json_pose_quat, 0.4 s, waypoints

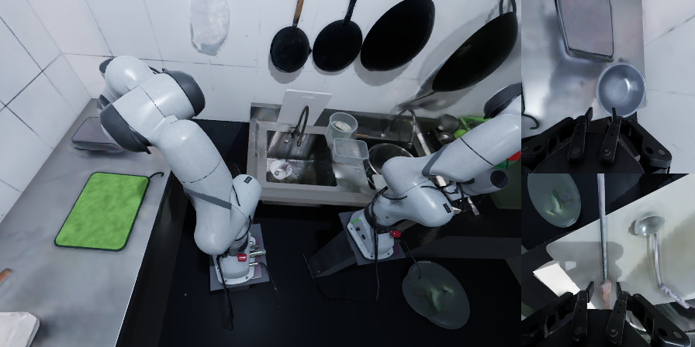R 116 -790 322, 29 -21 -93, 54 84 -2, 48. L 617 654 509, 35 1 -94, 90 -29 34, 44. Camera -259 311 1274, 53 -16 -83, -17 -98 8
{"right": {"position": [0.116, -0.790, 0.322], "rotation": [0.171, 0.276, 0.944, -0.062], "gripper": 0.048}, "left": {"position": [0.617, 0.654, 0.509], "rotation": [0.103, 0.789, 0.588, 0.148], "gripper": 0.044}}

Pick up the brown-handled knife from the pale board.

{"right": {"position": [0.122, -0.792, 0.323], "rotation": [0.179, 0.282, 0.940, -0.064]}, "left": {"position": [0.618, 0.653, 0.508], "rotation": [0.098, 0.790, 0.587, 0.148]}}
